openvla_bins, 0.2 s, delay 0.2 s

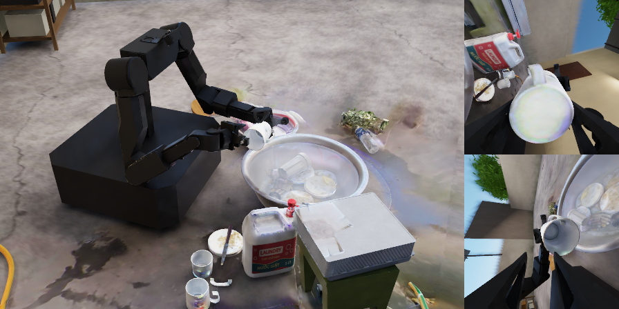R 41 -91 1727, 68 -25 69, -2 93 36, 44. L 122 -96 1861, -20 46 -87, -19 -89 -42, 83. Camera 1331, 0 -83 -56

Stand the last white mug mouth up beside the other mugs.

128 128 128 128 128 128 113 128 130 124 125 128 130 107
